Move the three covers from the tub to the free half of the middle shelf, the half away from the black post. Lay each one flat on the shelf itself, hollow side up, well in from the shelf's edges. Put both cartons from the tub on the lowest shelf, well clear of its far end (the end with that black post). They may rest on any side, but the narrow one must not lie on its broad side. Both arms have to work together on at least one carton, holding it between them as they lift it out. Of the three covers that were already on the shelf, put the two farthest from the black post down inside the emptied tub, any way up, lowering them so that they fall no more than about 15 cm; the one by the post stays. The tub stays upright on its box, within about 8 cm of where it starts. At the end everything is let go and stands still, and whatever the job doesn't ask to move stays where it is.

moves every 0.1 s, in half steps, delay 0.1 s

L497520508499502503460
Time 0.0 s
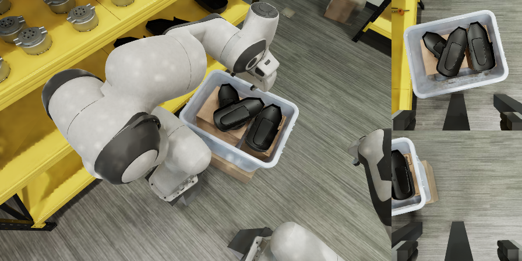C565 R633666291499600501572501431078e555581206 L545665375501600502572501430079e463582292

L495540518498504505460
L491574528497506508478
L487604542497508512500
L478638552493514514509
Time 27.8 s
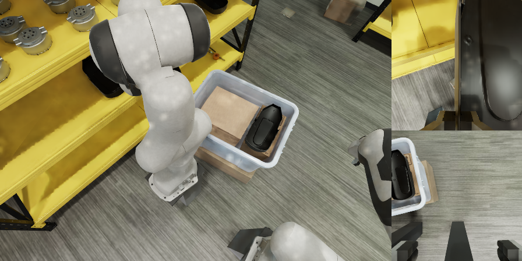C565 R633666291499600501572501431078e555581206 L448709405515598513589481542004e481576330

L358488392504478503496
L361488389503478505496
L359488385503480507496
L359486383502480510496
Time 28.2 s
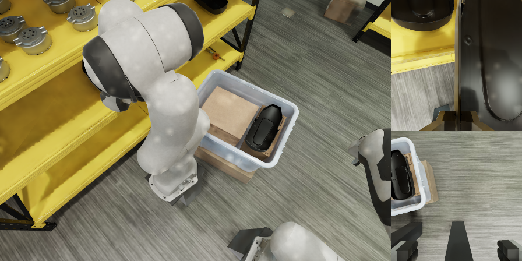C565 R633666291499600501572501431078e555581206 L425709385513598516581481555004e479576325

L360490382503480512496
L359496381502480513496
L356506382501480515496
L349516386500478520496
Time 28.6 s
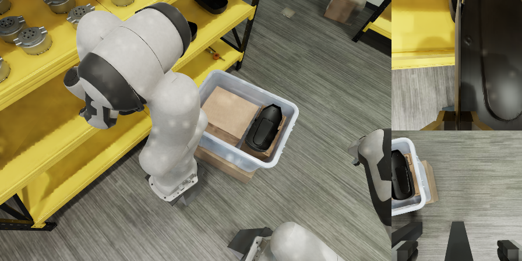C565 R633666291499600501572501431078e555581206 L410709369508598518575482564004e475576322

L342546413498484523496
L338578437492490526496
L336606494491494528496
L335628536490496531496
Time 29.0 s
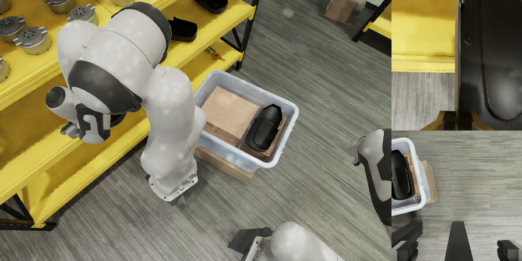C565 R633666291499600501572501431078e555581206 L391713356495598520571490570004e465579326

L335620582492498526496
L340606611496500520496
L344580616500502513496
L350554609501500511496
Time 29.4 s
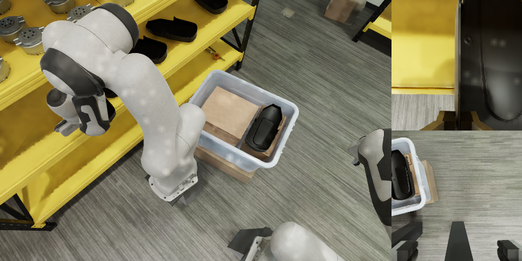C565 R633666291499600501572501431078e555581206 L373727369486597518572498569004e447590340

L371540592497498504496
L393534577492498497496
L417534550486498493496
L434534529481500493496
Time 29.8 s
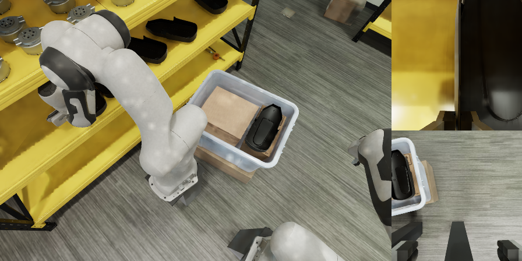C565 R633666291499600501572501431078e555581206 L360731382489598517571496570004e439598350

L449532513482500495496
L458530504483500497496
L462522500487500502496
L466516498491500504496
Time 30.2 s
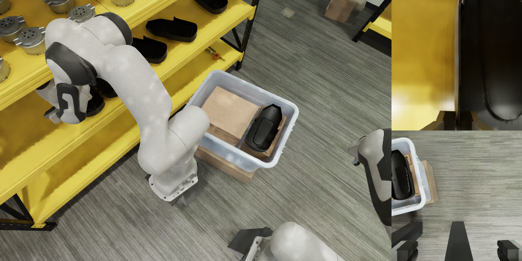C565 R633666291499600501572501431078e555581206 L358734384494599512571496570004e438602354

L468512497492500506496
L470510497494500505496
L471510496494500505496
L471510496494500505496
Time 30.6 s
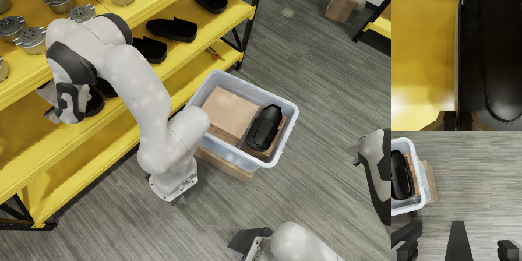C565 R633666291499600501572501431078e555581206 L357734384493599511571497570004e438604356

L474510497494500505496
L482512500495500503496
L491510500
L498508501
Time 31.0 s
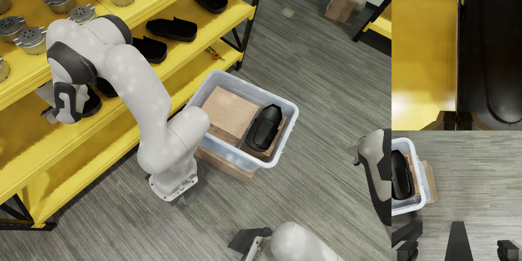C565 R633666291499600501572501431078e555581206 L354735384492599508571500570004e437605357

L502504499
hold
L504500500
L504500500
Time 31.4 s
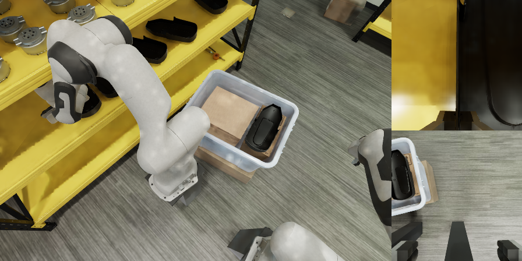C565 R633666291499600501572501431078e555581206 L353736384492599508571500570004e437606357

L504500500
L504500500
L504500500
L504500500
L504500500
L504500500
L504500500500500500535
L504500500500500500535
L504500498500500500529
L501498497501500502507
L498496496
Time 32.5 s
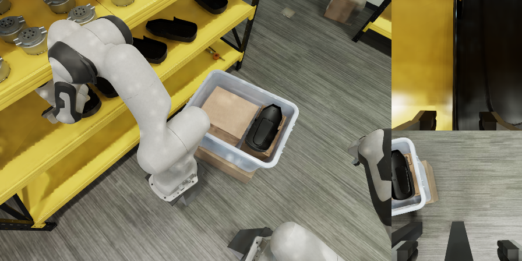C565 R633666291499600501572501431078e555581206 L354736384492599508571500570040e437606357

L498496496
L498494496
L498494496
L499496498
L497492499506500504500
L496490502511500508500
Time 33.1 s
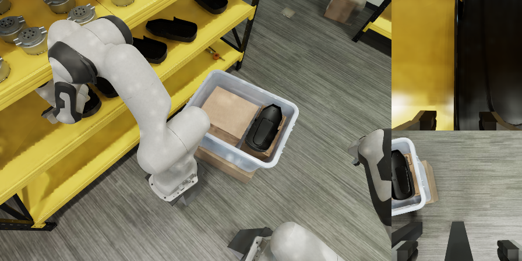C565 R633666291499600501572501431078e555581206 L354736384491599508571501570040e437606357

L499480503518500516500
L504472503525502521500
L510456498533502528500
L514452493532502531500
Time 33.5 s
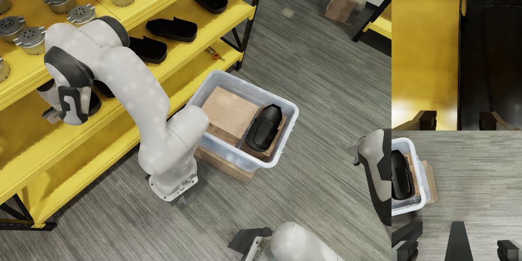C565 R633666291499600501572501431078e555581206 L352735385480596518570502571040e434605351

L514452487526502527500
L542448458516502515500
L570448434506504504500
L606454406498506486500
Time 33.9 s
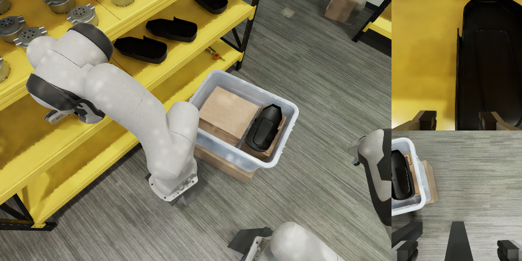C565 R633666291499600501572501431078e555581206 L357728380469591528570502571040e433598337

L632456391493508470500
L657448401492510460500
L671436417494510454500
L684434453494510454500
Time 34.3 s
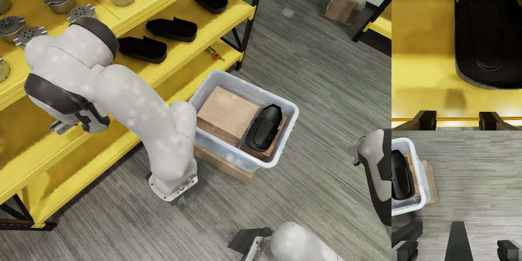C565 R633666291499600501572501431078e555581206 L374725366486596525573493568040e443589331

L688440482493510457500
L681462532490518465500
L668480569489526472500
L653500600488530479500
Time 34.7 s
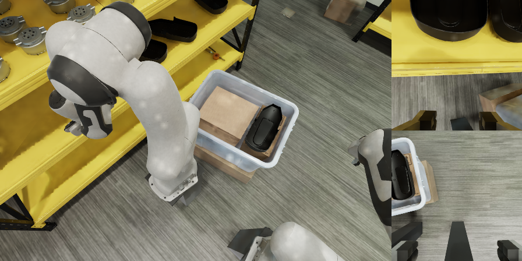C565 R633666291499600501572501431078e555581206 L400719367508598521576481562040e460580330

L642512614488532484500
L638522618489532485500
L634530616489532490500
L633538612489532492500
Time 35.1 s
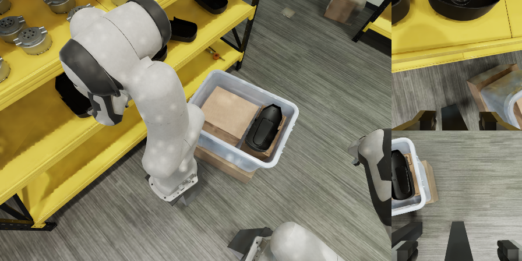C565 R633666291499600501572501431078e555581206 L425721386518598512585479548040e466580335

L632546610490530494500
L626542617493530499500
L622536626496530502500
L629530618496530502500
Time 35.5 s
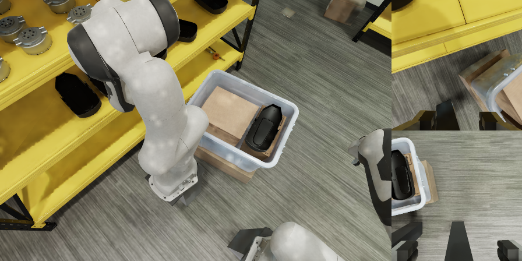C565 R633666291499600501572501431078e555581206 L443725399518598505591481536040e468581341

L640528604496532502500
L653526580496532502500
L661524565495532503500
L667518554497532504500
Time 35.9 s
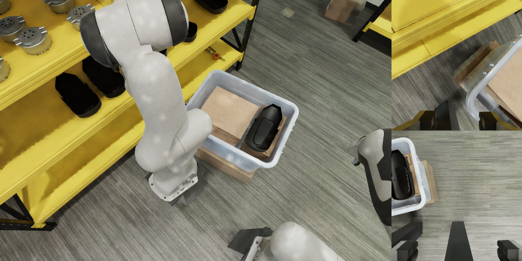C565 R633666291499600501572501431078e555581206 L466728410517599499597484520040e473583349

L670514550500532504500
L672510549504532505500
L671510548506532504500
L673508547510530502500
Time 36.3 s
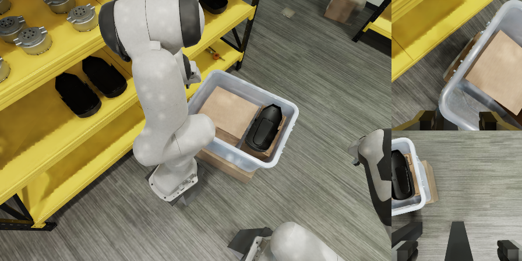C565 R633666291499600501572501431078e555581206 L492728415512599498599488502040e481584353

L672506545512528501500
L666522514509526500500
L659540485503524501500
L642558449497522504500
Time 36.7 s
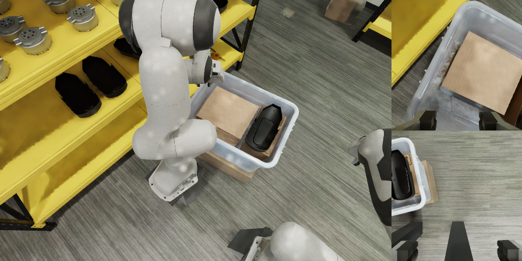C565 R633666291499600501572501431078e555581206 L519728416511599502598489486040e490586356

L629570426494522505500
L621572410494524507500
L617570401494524507500
L617566396497526508500
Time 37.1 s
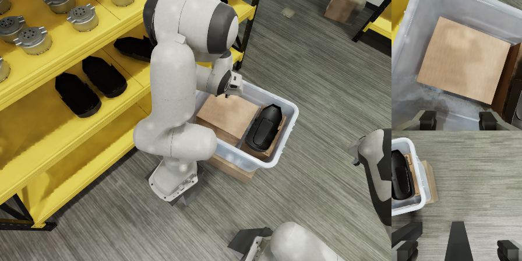C565 R633666291499600501572501431078e555581206 L539736402508600498596491473040e502589358

L618564398500526509500
L615562401502528510500
L613562407504528509500
L605560424506524508500
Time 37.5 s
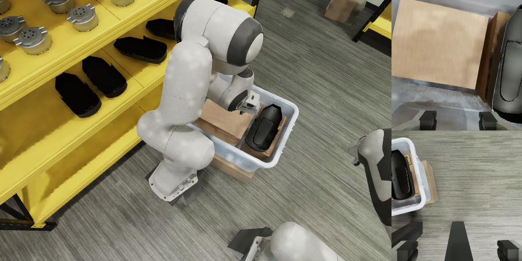C565 R633666291499600501572501431078e555581206 L557743383504600496591495459040e518593356

L597556439506522508500
L580552458506518508500
L567546473505514506500
L543536493504508505500
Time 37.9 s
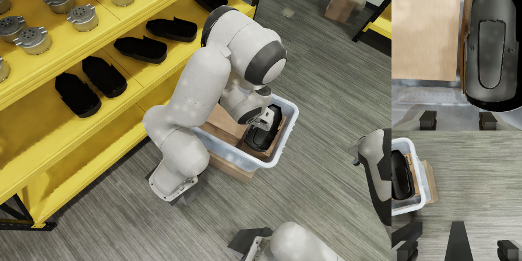C565 R633666291499600501572501431078e555581206 L570749371501600498586498449040e531597350

L526528508
L511520519
L507516523
L508514521
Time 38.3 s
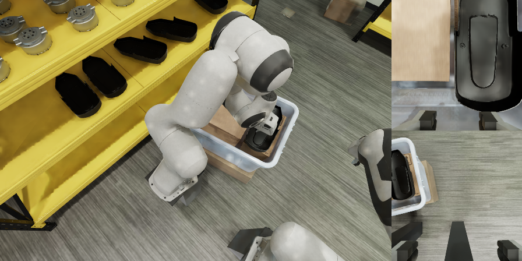C565 R633666291499600501572501431078e555581206 L572750370500600499585499447040e534599348

L509514518
L509514514
L508512507
L505508502
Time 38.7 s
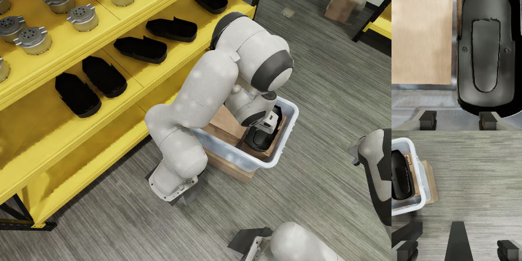C565 R633666291499600501572501431078e555581206 L572752372500600500585500447040e535600349

L502504499
hold
L497496499
L497494499
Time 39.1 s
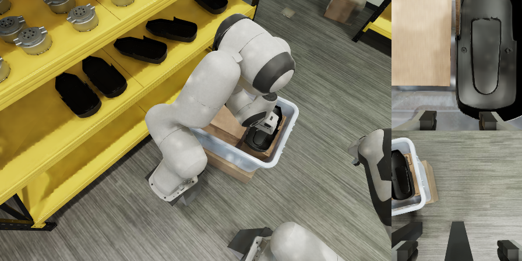C565 R633666291499600501572501431078e555581206 L573753372499600500585500447040e537603350

L497494499
L499494498
L499494498
L499494498
L499494498
L499494498
L497514499
L498536501
L498566501499500498500
L499598503498502496500
L503612505
L505618506
L506606508
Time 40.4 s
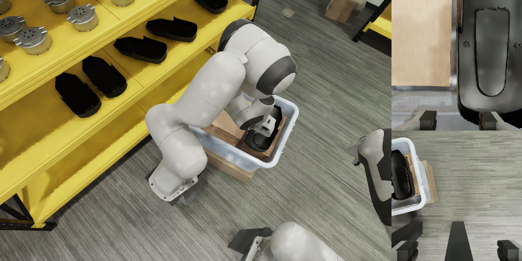C565 R633666291499600501572501431078e555581206 L572763371499600499585500447040e542610353

L506590508
L507574510499502494500
L506564508499502494500
L506546508499502494500
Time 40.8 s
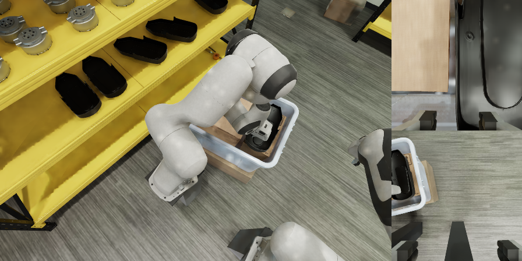C565 R633666291499600501572501431078e555581206 L572773372499600499585500447040e546619356

L505534506
L505522506
L504516505
L504516505
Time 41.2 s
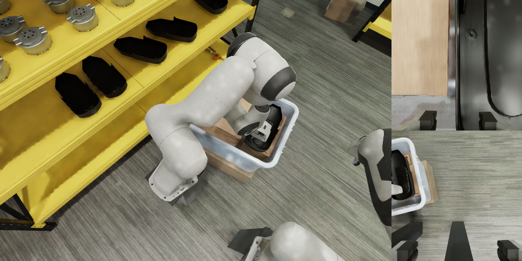C565 R633666291499600501572501431078e555581206 L572776372499600499585500447040e547623357

L504516503
L503516501
L502514499
L502508499
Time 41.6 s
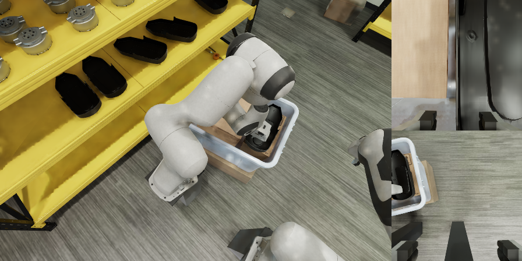C565 R633666291499600501572501431078e555581206 L572777372501600499585498447040e547624359

hold
hold
L502496499
L500496500
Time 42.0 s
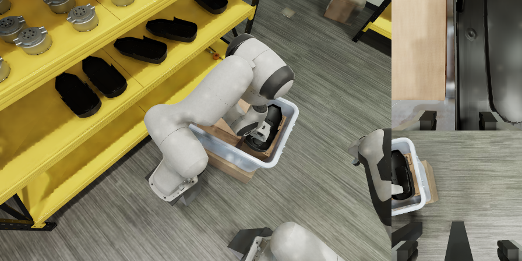C565 R633666291499600501572501431078e555581206 L573778372502600498584498447040e547625359

L500496500
L498496501
L498496501
L498496501
L498496501
L498496501
L498496501501500502461
L498496501501500502461
L498496501501500502478
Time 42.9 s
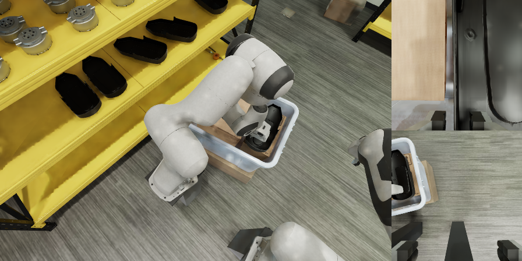C565 R633666291499600501572501431078e555581206 L573778372502600498584498446005e547625359

L497496499
L497496499
L497496499
L497496499
L497496499
